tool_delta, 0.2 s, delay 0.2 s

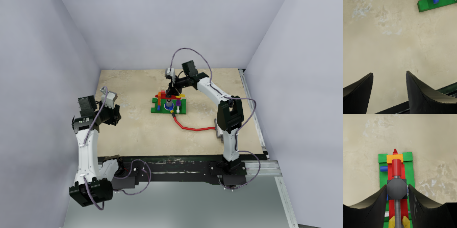R -23 787 589, -86 50 9, 11 1 99, 30. L -299 747 398, 25 69 68, 94 -1 -35, 50. Camera 966, -1 88 48, 100 1 0

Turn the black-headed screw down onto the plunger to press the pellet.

R499500498460499522470 L500500500500500500501
